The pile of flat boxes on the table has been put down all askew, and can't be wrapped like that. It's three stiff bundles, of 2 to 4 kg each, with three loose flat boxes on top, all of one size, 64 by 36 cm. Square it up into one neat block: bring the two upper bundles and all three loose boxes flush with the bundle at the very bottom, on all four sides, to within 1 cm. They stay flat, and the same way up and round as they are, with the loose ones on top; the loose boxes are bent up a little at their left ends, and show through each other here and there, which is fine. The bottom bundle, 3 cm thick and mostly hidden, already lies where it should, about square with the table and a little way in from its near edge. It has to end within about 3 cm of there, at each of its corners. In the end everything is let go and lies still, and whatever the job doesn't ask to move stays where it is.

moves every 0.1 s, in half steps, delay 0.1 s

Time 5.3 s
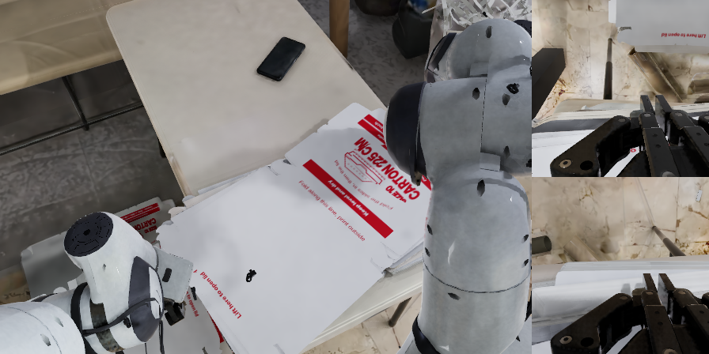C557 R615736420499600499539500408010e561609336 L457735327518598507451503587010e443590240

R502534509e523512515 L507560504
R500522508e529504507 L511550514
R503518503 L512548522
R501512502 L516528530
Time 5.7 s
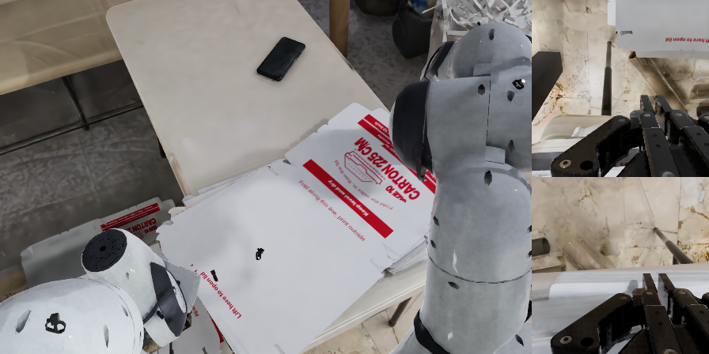C557 R616742421498600499538500408010e563611339 L459746329518598507451502587010e452594251

R496512505 L516508532
R501506504 L512494522
Re522496496 L507498512
Re527492493 L506500508
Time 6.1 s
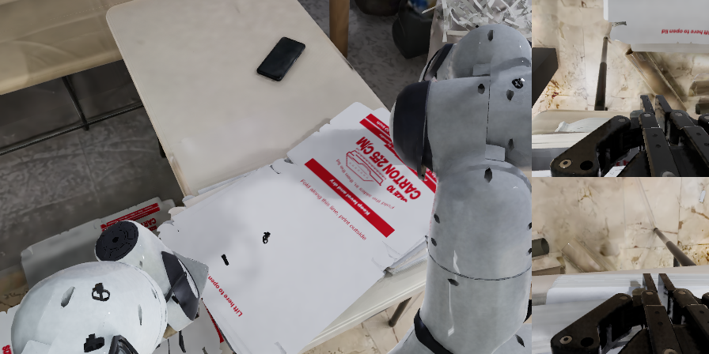C557 R615744422499600499539500408010e564612339 L461747334518598508451502587010e455596255

L508498507
L507498504
R494500500 L507498504
L508496507
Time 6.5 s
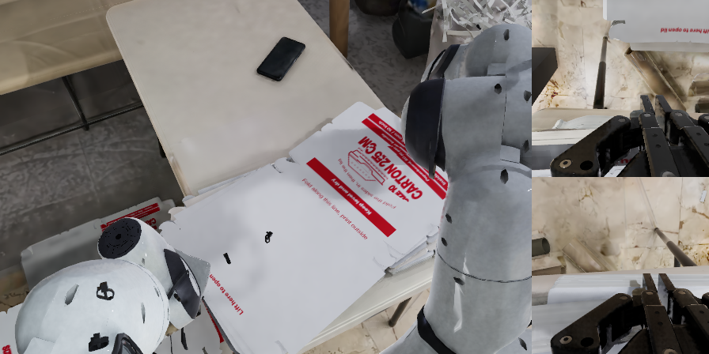C557 R615744422498600499539500408010e567611338 L462747334518598508451502587010e456596256

R504500499e520496495 L512496508
Re523496494 L514494510
L516494511
L517492513
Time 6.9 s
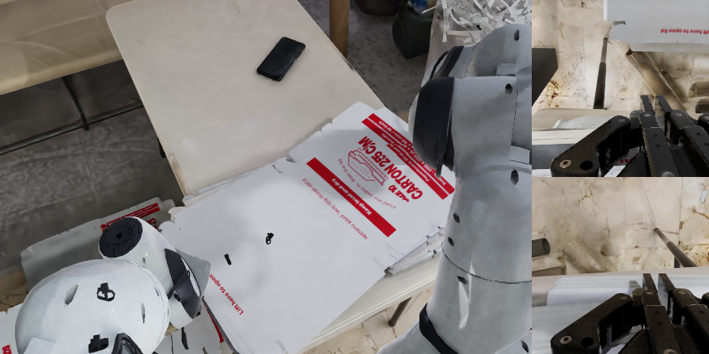C557 R616744422498600500538500408010e569610338 L462747334517598507451502587010e456596256

R496500501 L518492516
L520492518
L521492521
Re518496495 L522492525
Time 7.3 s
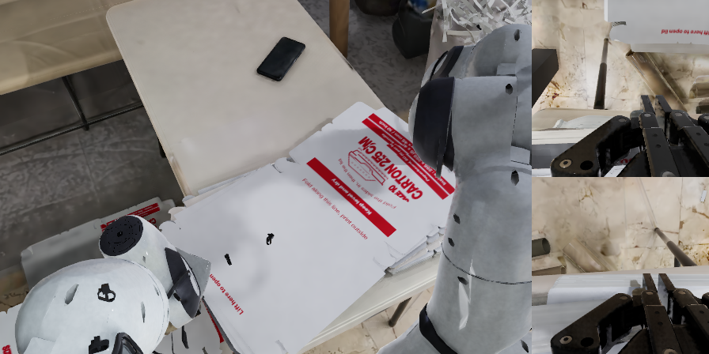C557 R616744422498600499539500408010e569610338 L462747335517598507451503587010e456597256

Re518496495 L523492528
R500500500 L500500500500500500500
R500500500 L500500500
R495500503 L507494510
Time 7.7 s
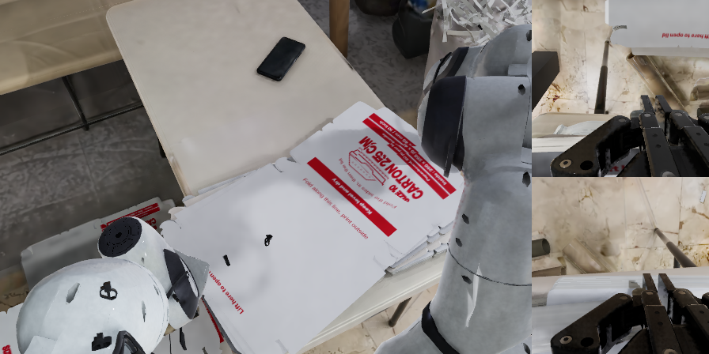C557 R615744422498600499539500408010e571610337 L462747335517598507451502587010e456597256

hold
R504500499
hold
hold
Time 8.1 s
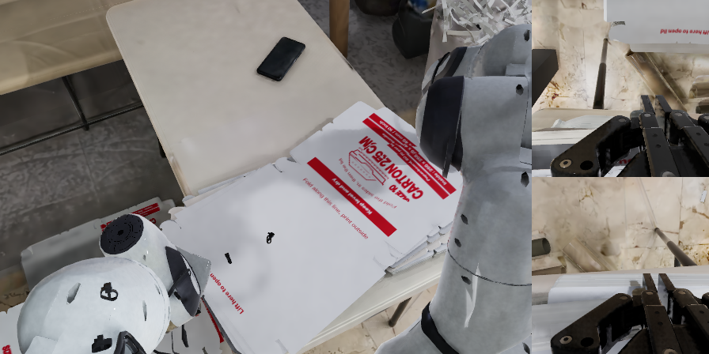C557 R615744422498600500539500408010e571610337 L462747335517598507451502587010e456597256

hold
hold
hold
hold
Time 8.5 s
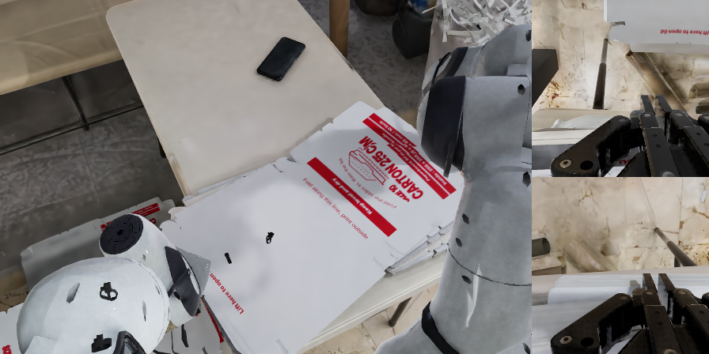C557 R615744422498600499539500408010e571610337 L462747335517598507451503587010e455597256

L488500505505500491500
L474500509508500481500
L464500529513500470500
L468500547514500467500
L472504561516502465500
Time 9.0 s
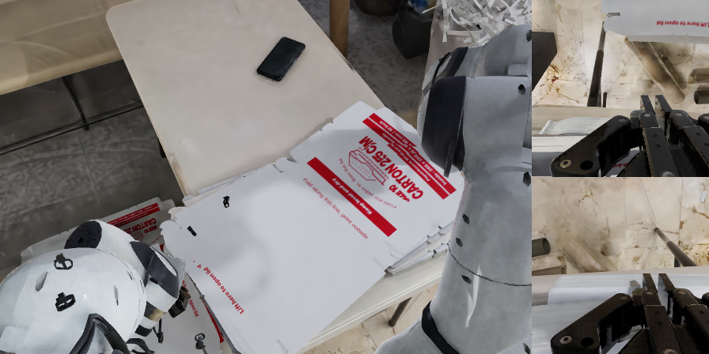C557 R615744422498600500539500408010e571610337 L455747341537592515452505587010e449599261

L470508560516502465500
L470504560516500465500
L470504560516500465500
L475504555514500473500
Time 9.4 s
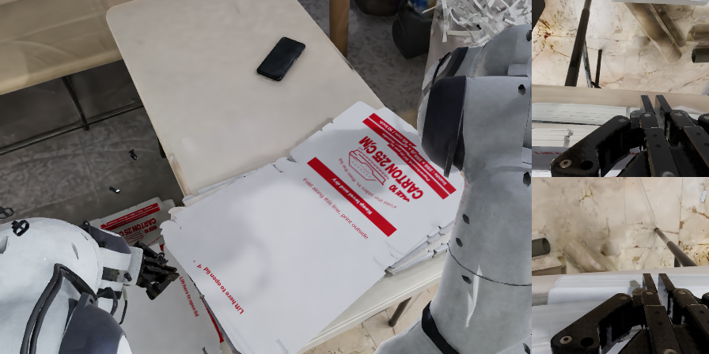C557 R615744422498600500539500408010e571610337 L449748351556580523453508588010e444604269

L482504553513500479500
L498500537507500492500
L505500526
L509498513
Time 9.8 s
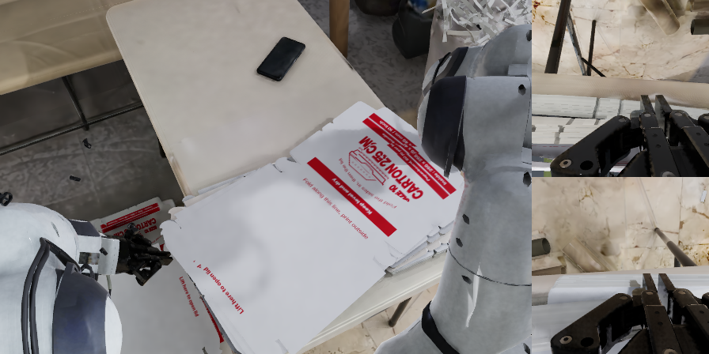C557 R615744422498600500539500408010e571610337 L447748359563573527454508588010e440608276

L506496508
L503496505
L503496505
L505494506
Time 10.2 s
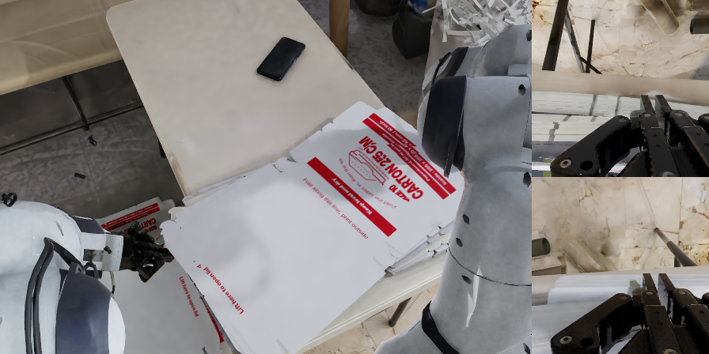C557 R615744422498600500539500408010e571610337 L447748360563573527454508588010e440609276

L507494506
L508492507
L510490507
L512488508
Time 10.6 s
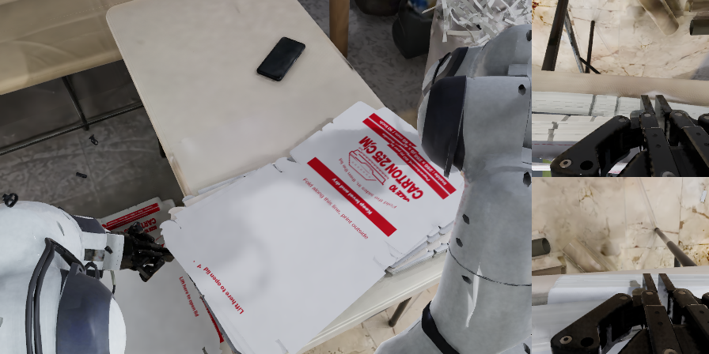C557 R615744422498600500539500408010e571610337 L447748360562574526454508588010e440608276

L514488510
L515488513
L514488515
L515488519
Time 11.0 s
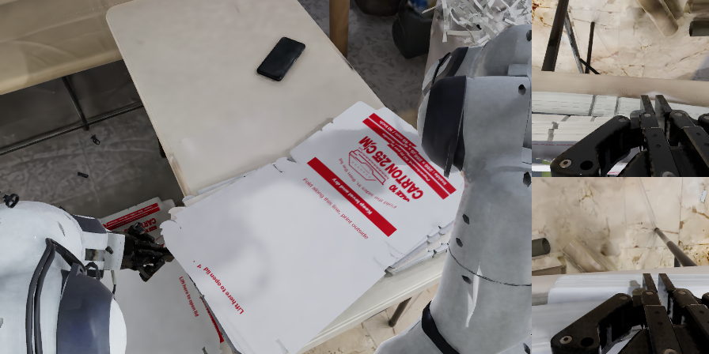C557 R615744422498600500539500408010e571610337 L447748360562574526454508588010e441609276

L515488521
L516488523
L517486522
L517486522
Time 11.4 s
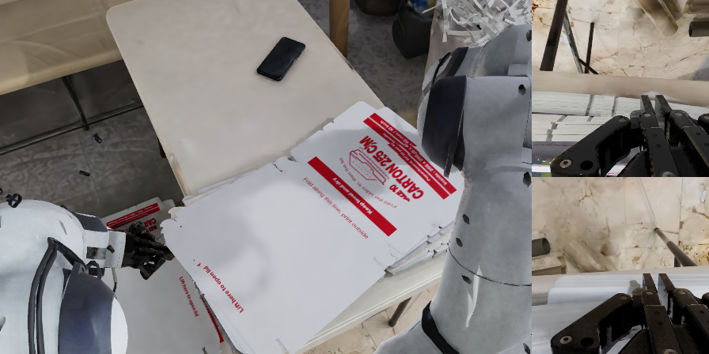C557 R615744422498600500539500408010e571610337 L448748361562574526454508588010e441609276

L517486522
L517486522
L517486522
L517486522
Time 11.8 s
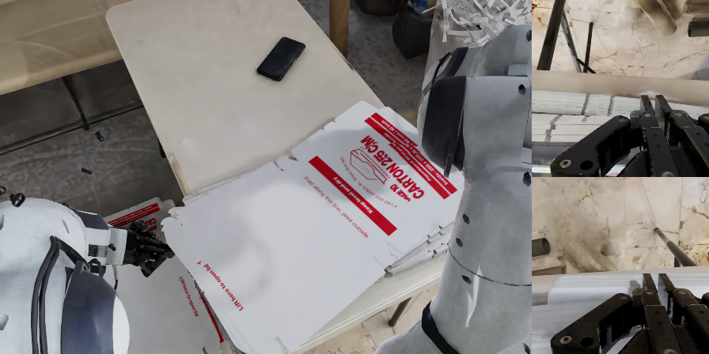C557 R615744422498600500539500408010e571610337 L448748363562574526454508588010e441610277

L517486522
L517484522
L517484522
L517484522
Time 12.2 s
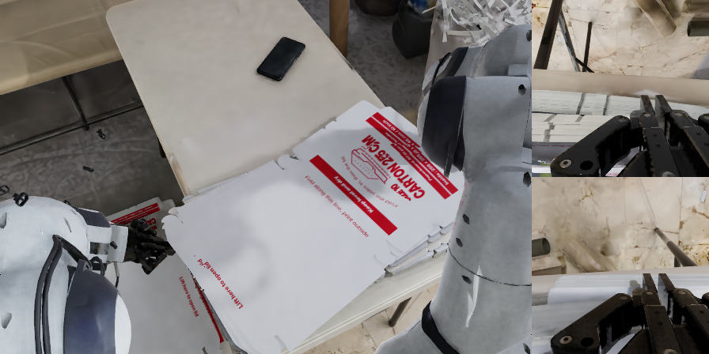C557 R615744422498600500539500408010e571610337 L448748364562574526453508588010e441610277

L517484522
L517484522
L517484520
L517484520
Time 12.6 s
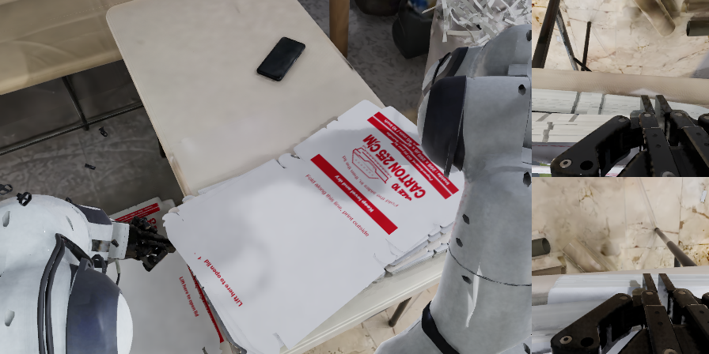C557 R615744422498600500539500408010e571610337 L448749366561574526453507588010e441611278

L519484520
L519484522
L519484522
L519484522
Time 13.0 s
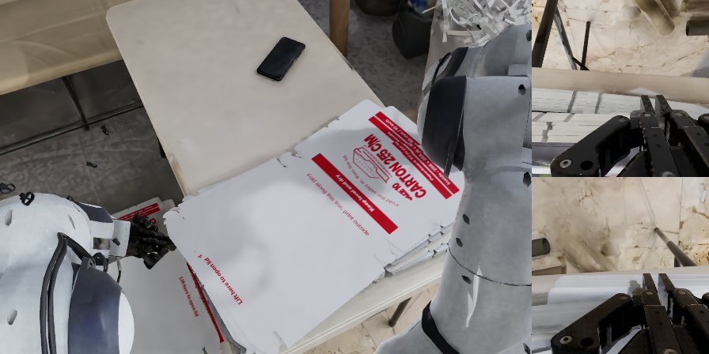C557 R615744422498600500539500408010e571610337 L448749367561574526454507588010e441611279

L519484520
L516484517
L515486513
L514486510
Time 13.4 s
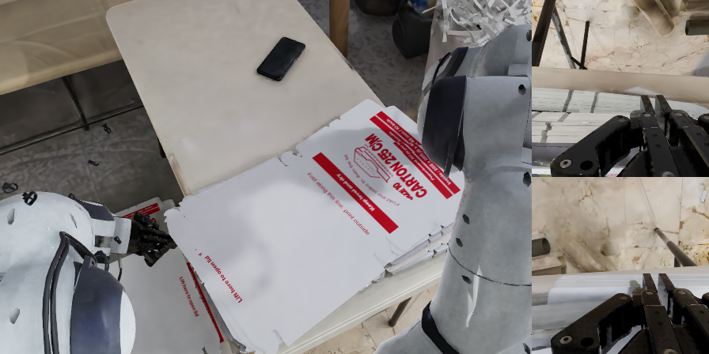C557 R615744422498600500539500408010e571610337 L449749368562574526454507588010e441612279

L513486512
L514486510
L513486512
L513486512
L513486512
L513486512
L513486512
L513486512
L513486512
L513486512
L513486512
L513486512
L503496505
L492506498
L494510498
L498514499
L511504505
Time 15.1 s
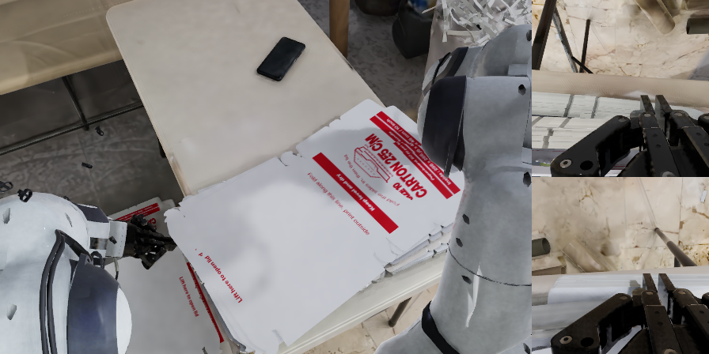C557 R615744422498600500539500408010e571610337 L448751367563573526454508588010e440613280

L508498507
L505496506
L505494506
L507494506
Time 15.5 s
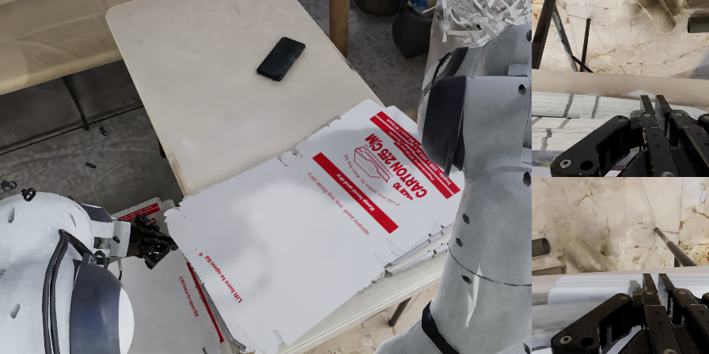C557 R615744422498600500539500408010e571610337 L449750368563573526454508589010e441613280

L508494507
L507494504
L507494504
L508492507
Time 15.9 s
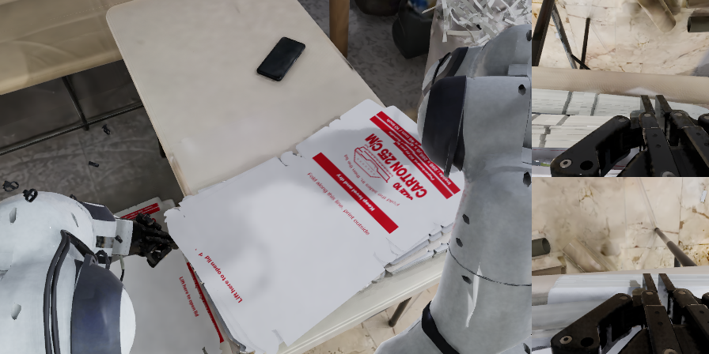C557 R615744422498600500539500408010e571610337 L450750368563573526454508588010e441613280

L510490507
L512488508
L514488508
L516488511
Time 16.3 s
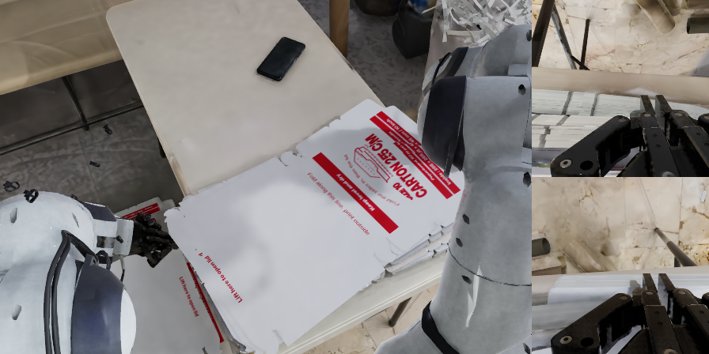C557 R615744422498600500539500408010e571610337 L450750368562574526454507588010e441613280

L518488511
L519488514
L520488516
L522488519
L523488519
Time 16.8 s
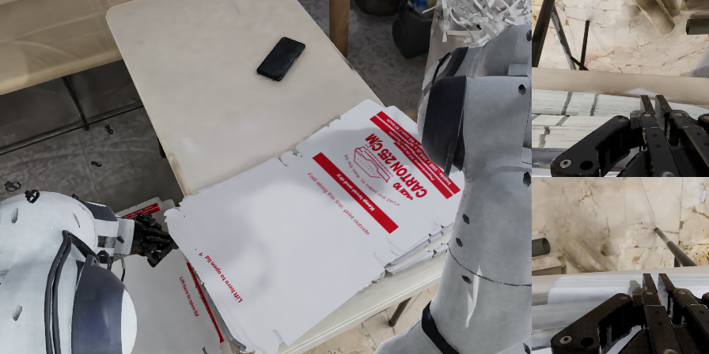C557 R615744422498600500539500408010e571610337 L450750368562574526454507588010e441613280

L525488522
L527486522
L528486525
L528486525
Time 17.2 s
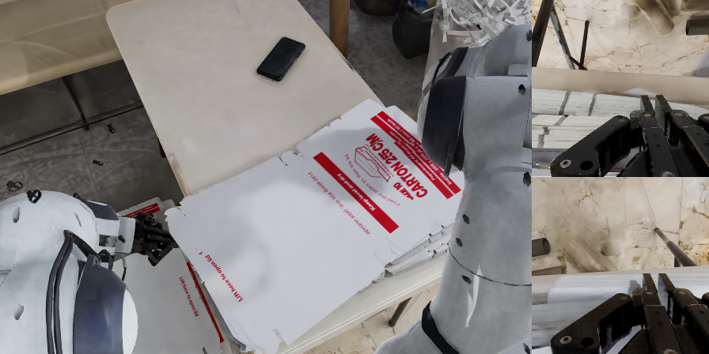C557 R615744422498600500539500408010e571610337 L450750370561575526453507588010e441613280

L531486524
L531486522
L531486522
L533486524
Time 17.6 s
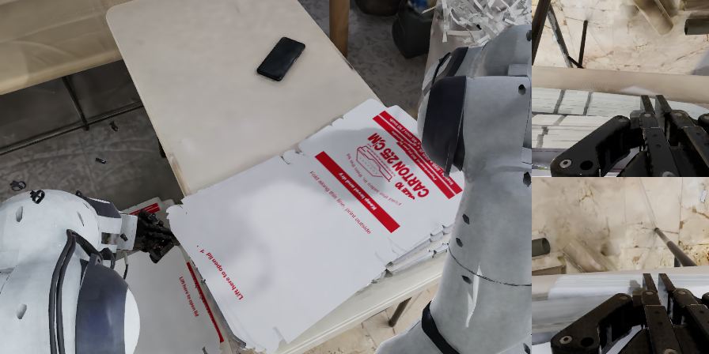C557 R615744422498600500539500408010e571610337 L451750371561575526453507588010e442614281

L533488524
L533488524
L500500500500500500500
L500500500
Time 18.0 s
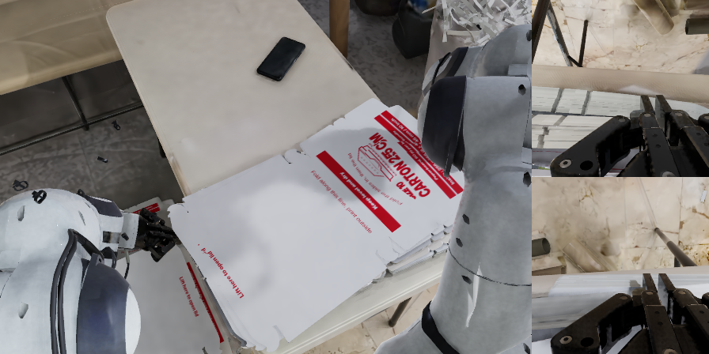C557 R615744422498600500539500408010e571610337 L451750371561575526454508588011e442614281

hold
hold
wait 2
L503496503503500497500
L505496504504500495500
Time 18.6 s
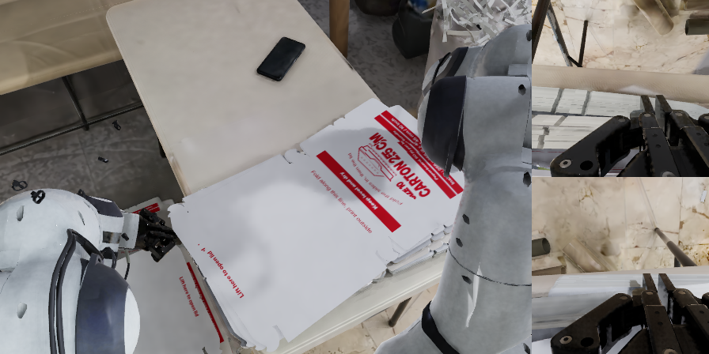C557 R615744422498600500539500408010e571610337 L451750371561575526454507588011e441614281

L509494505
L510494507
L512494508
L514492510
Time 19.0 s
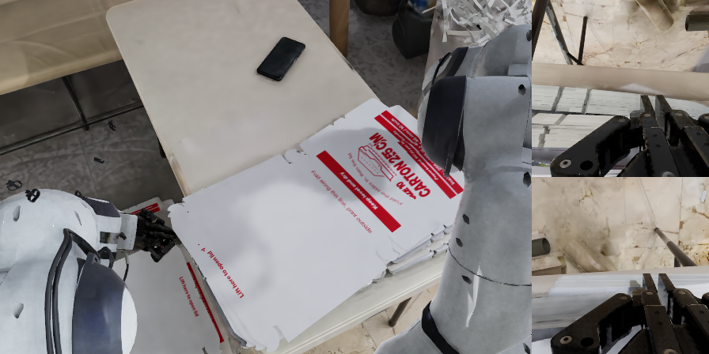C557 R615744422498600500539500408010e571610337 L451750371562573527454507588010e441614281

L518490511
L519488512
L521488514
L525486516
L524486517
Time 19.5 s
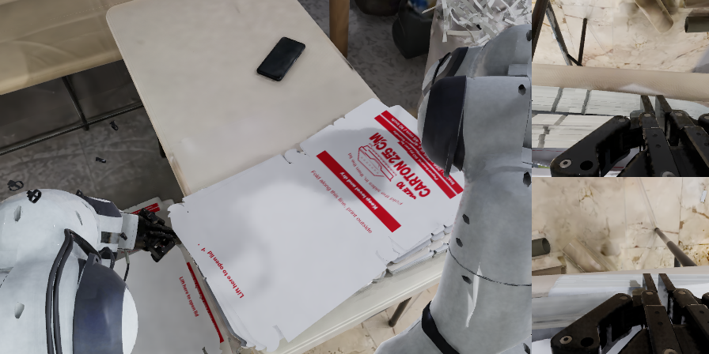C557 R615744422498600500539500408010e571610337 L451750371562574527454507588011e441614281

L526486518
L525486520
L527486521
L527486521
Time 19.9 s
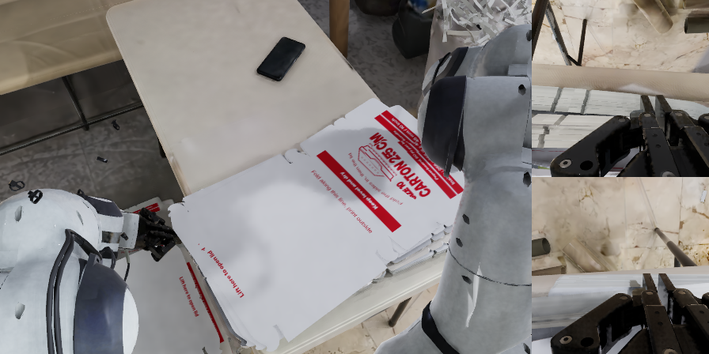C557 R615744422498600500539500408010e571610337 L451750372561574527453507588011e441614281

L527486521
L527486521
L527486521
L528486519
